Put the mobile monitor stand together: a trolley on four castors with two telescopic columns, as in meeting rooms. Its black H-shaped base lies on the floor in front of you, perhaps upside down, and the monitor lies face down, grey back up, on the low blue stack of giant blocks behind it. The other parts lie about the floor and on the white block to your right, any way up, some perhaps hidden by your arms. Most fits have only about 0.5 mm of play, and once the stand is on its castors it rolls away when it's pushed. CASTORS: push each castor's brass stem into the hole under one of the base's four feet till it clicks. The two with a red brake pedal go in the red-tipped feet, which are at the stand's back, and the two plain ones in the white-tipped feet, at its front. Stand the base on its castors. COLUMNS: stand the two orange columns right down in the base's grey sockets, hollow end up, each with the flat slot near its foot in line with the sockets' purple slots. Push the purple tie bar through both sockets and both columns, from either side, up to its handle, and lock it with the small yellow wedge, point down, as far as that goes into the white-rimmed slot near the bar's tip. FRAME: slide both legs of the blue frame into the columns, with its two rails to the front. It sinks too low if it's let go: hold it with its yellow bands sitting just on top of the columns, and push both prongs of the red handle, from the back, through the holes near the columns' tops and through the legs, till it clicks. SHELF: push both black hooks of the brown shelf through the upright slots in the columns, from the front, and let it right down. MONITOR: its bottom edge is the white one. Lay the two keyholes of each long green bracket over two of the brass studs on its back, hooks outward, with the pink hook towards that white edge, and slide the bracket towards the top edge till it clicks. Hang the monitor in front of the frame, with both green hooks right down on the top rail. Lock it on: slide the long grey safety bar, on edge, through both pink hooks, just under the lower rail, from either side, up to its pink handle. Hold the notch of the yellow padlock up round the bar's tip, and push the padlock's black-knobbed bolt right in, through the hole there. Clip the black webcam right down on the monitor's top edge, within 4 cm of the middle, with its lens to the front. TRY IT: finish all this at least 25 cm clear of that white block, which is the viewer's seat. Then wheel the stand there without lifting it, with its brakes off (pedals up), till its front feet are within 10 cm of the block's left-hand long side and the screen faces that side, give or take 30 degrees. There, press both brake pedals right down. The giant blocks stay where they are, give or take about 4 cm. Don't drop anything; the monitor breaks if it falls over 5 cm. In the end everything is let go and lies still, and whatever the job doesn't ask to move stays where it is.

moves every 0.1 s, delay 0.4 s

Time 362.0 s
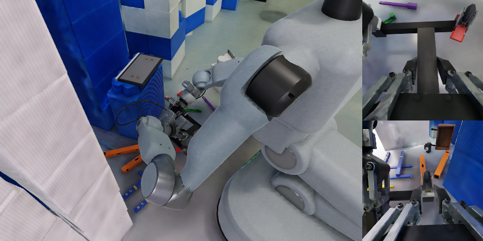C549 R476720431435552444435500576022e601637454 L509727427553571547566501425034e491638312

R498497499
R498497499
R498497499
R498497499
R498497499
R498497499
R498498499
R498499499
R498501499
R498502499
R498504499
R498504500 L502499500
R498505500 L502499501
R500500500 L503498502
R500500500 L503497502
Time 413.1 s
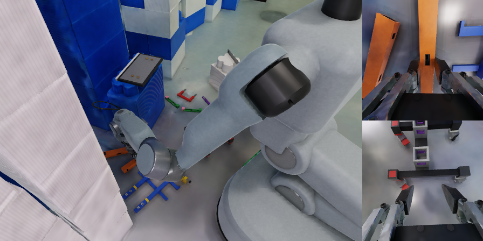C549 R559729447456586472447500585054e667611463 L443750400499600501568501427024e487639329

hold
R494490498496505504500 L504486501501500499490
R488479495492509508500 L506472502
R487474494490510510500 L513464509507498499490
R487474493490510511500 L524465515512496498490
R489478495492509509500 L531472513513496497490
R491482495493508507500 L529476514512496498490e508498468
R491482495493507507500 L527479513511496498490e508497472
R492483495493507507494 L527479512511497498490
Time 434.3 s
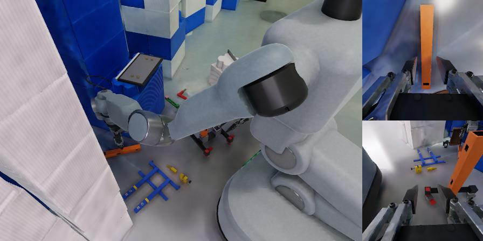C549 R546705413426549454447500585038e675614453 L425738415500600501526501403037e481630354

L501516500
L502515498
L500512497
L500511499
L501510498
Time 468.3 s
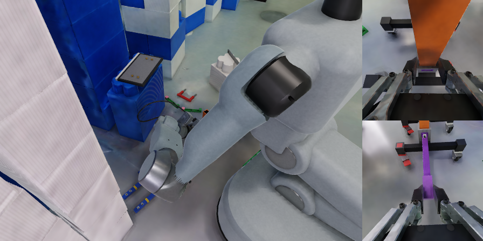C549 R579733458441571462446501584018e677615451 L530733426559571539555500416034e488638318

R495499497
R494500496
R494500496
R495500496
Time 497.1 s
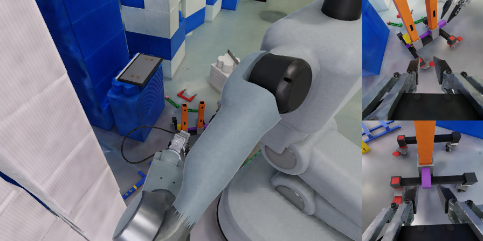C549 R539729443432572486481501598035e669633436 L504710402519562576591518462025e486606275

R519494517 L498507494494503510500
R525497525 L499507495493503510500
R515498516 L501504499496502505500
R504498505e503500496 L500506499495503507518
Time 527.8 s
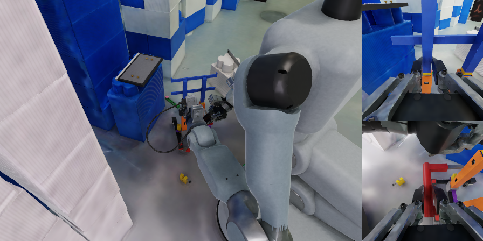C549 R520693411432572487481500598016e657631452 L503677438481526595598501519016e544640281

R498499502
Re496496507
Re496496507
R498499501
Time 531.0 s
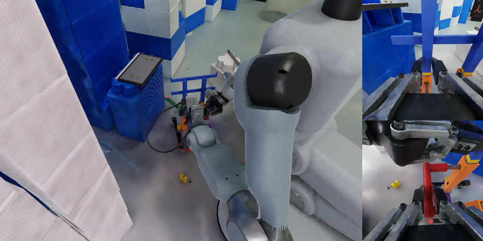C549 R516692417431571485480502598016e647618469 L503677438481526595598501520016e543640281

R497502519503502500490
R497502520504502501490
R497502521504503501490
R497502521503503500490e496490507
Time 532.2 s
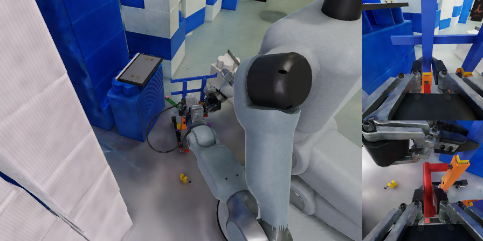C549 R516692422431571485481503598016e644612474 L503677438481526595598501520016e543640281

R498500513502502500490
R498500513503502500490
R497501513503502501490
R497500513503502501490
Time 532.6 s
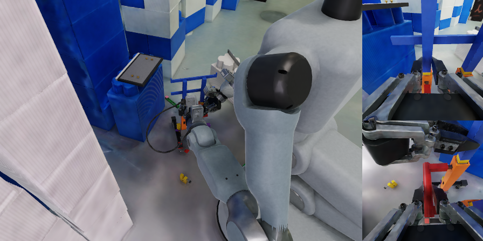C549 R516692422431571484480503598016e644611475 L503677438481526595598501520016e543640281

R497500513502502501490
R497500513
R497500513502502500490
R498501510503502500490
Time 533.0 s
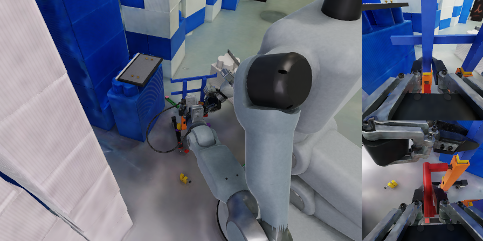C549 R516692422431571484480503598016e644611475 L503677438481526595598501520016e543640281

R498501508503502500490
R499501506503502500490
R500501501
R501501497e493497504
R501501495e491496505
R501501495
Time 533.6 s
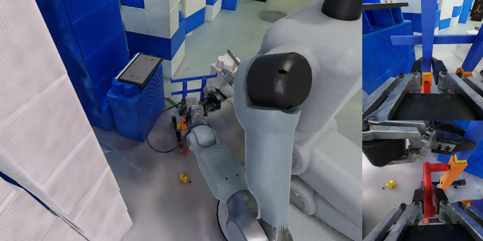C549 R515692423431571487482501598016e643611475 L503677438481526595598501519016e543640281

R501501496
R501501497
R501501497
R501501497
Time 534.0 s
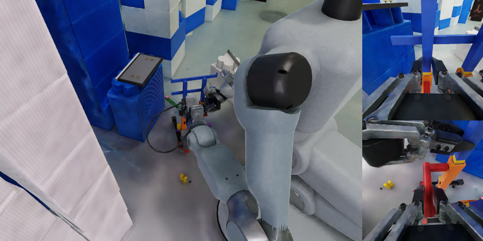C549 R515693423431571489483499599016e642611476 L503677438481526595598501519016e544640281

R501501498
R501501498
R501501498
R501501498
R501501498
R501501498
R501501498
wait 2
R500501502501499499490
R499501505
R499501505
R499501506
R499501508e495492506
R499501509e494490507
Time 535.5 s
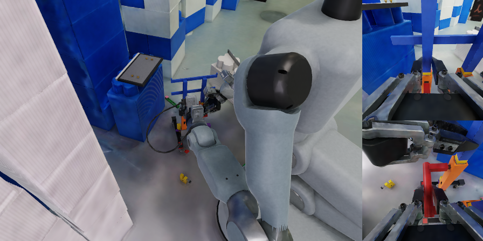C549 R515693422432572488481499598016e641610477 L503677438481526595598501520016e544640281

R499501510
R498501511
R498501512
R498501513
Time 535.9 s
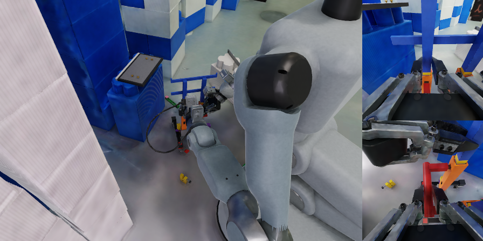C549 R515693422432572487481500598016e640609478 L503677438481526595598501520016e544640281

R498501514
R498501513e497493504
R498501513e497494504
R498501510
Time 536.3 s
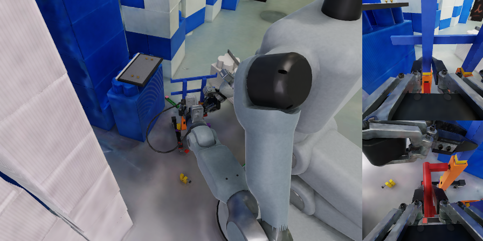C549 R515693423432572486480500598016e639607479 L503677438481526595598501520016e543640281

R498501509
R498501509
R498501509
R498501509
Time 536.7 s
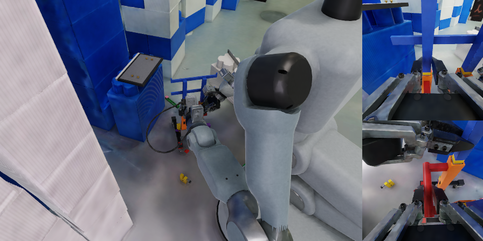C549 R515693424432572486481500598016e639606479 L503677438481526595598501520016e543640281

R498501509
R498501509502501500515 L501500500500500499518
R499501509502501500515 L501500500500500499518
R498500509501501500513 L500500500500500500516
R498499506 L499503499499499500506
R498499506 L499504499
R499499506 L498504498
R499499506 L498505498
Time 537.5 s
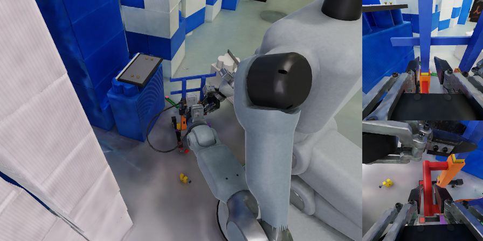C549 R515693425432572487481499598029e639606479 L503676438482525595598500519032e544640281

R499499504 L498505498
R498499503 L500502487
R498499503 L502499477
R499499503 L502497471
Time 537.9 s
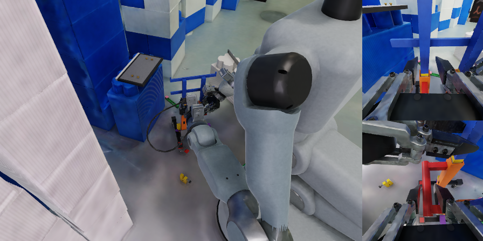C549 R515693425432572487481499598030e639606479 L504676438481525595598500519033e544639281

R499499503 L502496471
R509488505 L500500482
R520478506e522479503 L498503493
R515481504 L497503498
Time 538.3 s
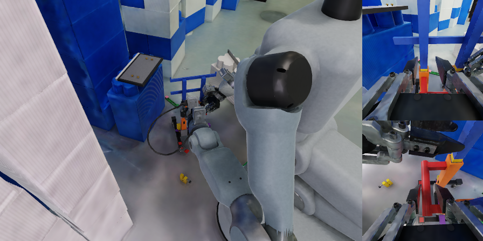C549 R515693425432572487481499598030e640605480 L505674432481525595598500519033e545636276

R517483500499501504500 L497503498
R525481500497502507500 L497503498
R529485499496501505500 L497503498
R530487499495501506500 L498503498
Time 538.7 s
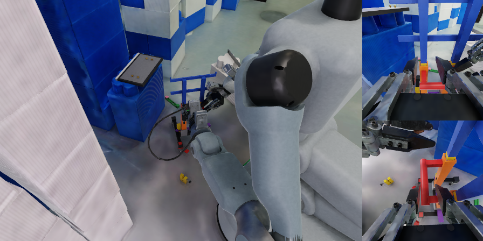C549 R520688427432572488481499598030e646600479 L506673428481526595598500519033e546632272

R532488502493503508500 L499502499
R536493503493504507500 L499502499
R530505511490505504500 L499502499
R526516518487507502500 L499502499
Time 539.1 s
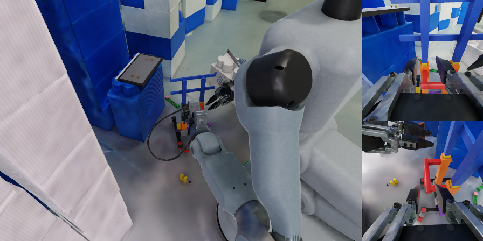C549 R529680426425564485483502598030e659593476 L505673427481526595598500520033e546632272

R516516519493506500500 L500502499
R506522517494505496500 L500502499
R495525518492506496500
R493528523493506496500e491516502
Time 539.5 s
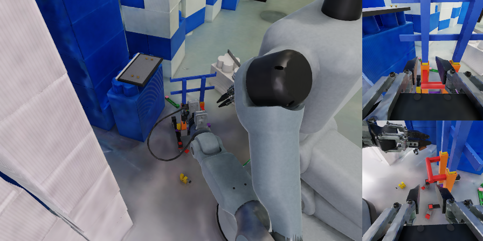C549 R541680429418555481489517598030e670587471 L505673427481526595598500520033e546632272

R493529523494505495516e491517502
R492530524494505494516
R490529525495505494511
R494518518498503496500
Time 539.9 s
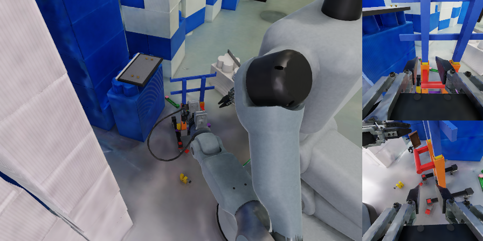C549 R542690435420557481497528596030e669589472 L505673427481526595598500520033e546632272

R494517519500502496500
R493523523499503495500
R491526528500503494500
R495517520501502496500
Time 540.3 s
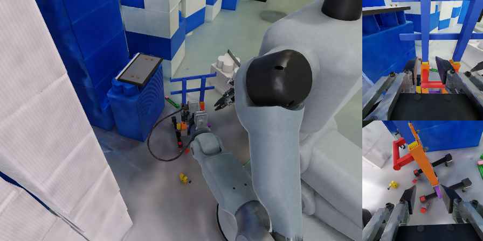C549 R539700443424562481505535594045e664595473 L505674427481526595598500520033e546632272

R495515521503501497500e493509500
R496521525504501495500e491512500
R495526530504501494500
R497516521503501496500
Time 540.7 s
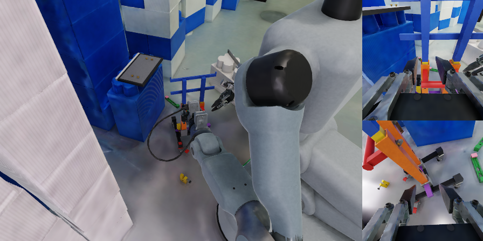C549 R537709450428567483510535593045e659599475 L505674427481526595598500520033e546632272

R497515522505500496500
R497520527506499495500
R496524532507500494500
R499515523505500496500
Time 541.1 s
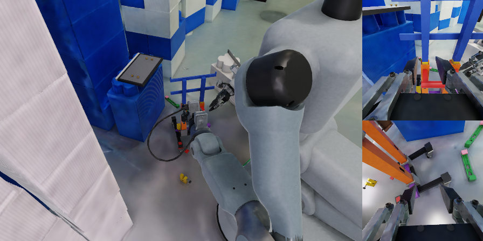C549 R536717458433573486513531594045e654603475 L505674427481526595598500520033e546632272

R498515521506499496500
R498521526508499495500
R496522529509499495500e485512499
R499515522506499496500e491509498
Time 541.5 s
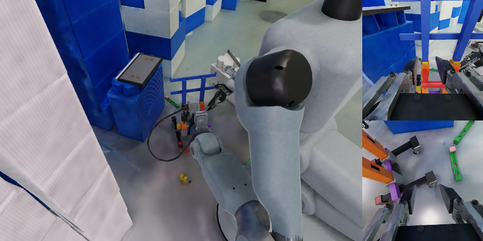C549 R535725467438578491514523596045e649605476 L505674427481526595598500520033e546632272

R499512518505500496500
R499512517505499496500
R497510516505499498500
R498508515505500498500
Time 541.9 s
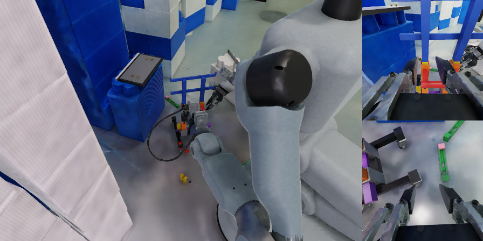C549 R535732476444583497513512598045e644608477 L505674427481526595598500520033e546632272

R499507512504500498500
R498505509503499498500
R499505509
R499504509502500499500
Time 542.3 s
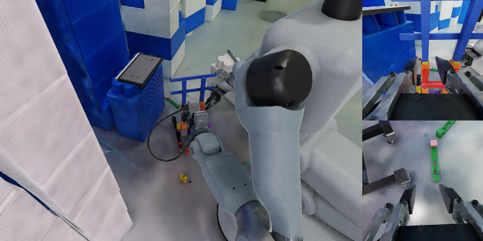C549 R534737482448585502513505599045e640610477 L505674427481526595598500520033e546632272

R499504508503500499500
R499504509503500499500
R499503505
R500501504
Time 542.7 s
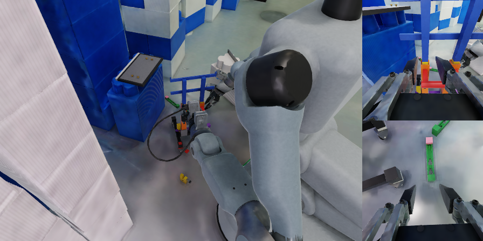C549 R534739484450586504512503599045e638611477 L505674427481526595598500520033e546632272

R499500503
R499499502
R499499502
R499499502
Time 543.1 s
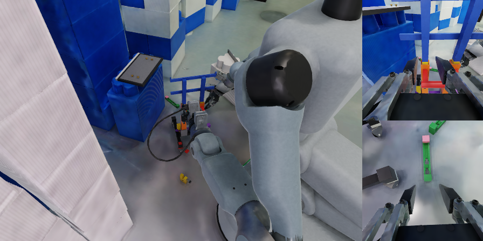C549 R534740486451587506512500599045e636612477 L505674427481526595598500520033e546632272

R499499502
R499499502
R499499502
R499499502
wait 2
R495507502
R491513502
R493513500
R497512500
R498511501
R497510499
R500508499
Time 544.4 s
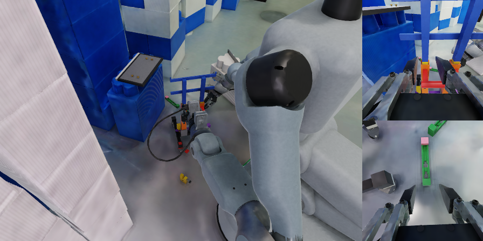C549 R531743487450587506512500599045e633614476 L505674427481526595598500520033e546632272

R500507499
R499508499
R498508498
R499509498
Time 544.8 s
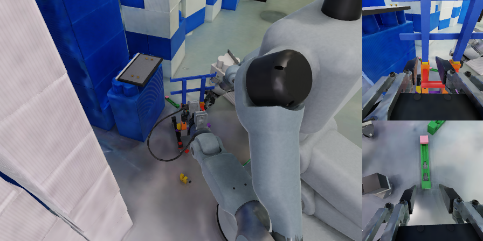C549 R529746487450587506512500599045e630616475 L505674427481526595598500520033e546632272

R500507498
R501504498500500500460
R502502498500500500460
R502502498500500500466
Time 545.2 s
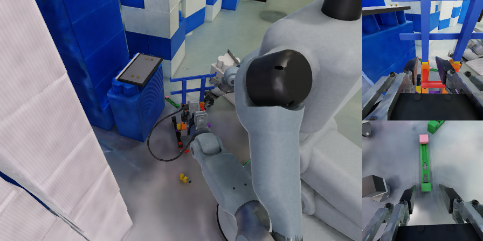C549 R528749488450587506512500599045e628618474 L505674427481526595598500520033e546632272

R502501498500500500483
R502501498499500500483
R502502498499500500483
R503502499
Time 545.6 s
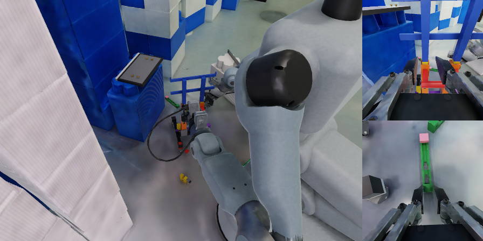C549 R527749488450586507512499599018e628618474 L505674427481526595598500520033e546632272

R503501499
R503501499
R503502499
R502502499
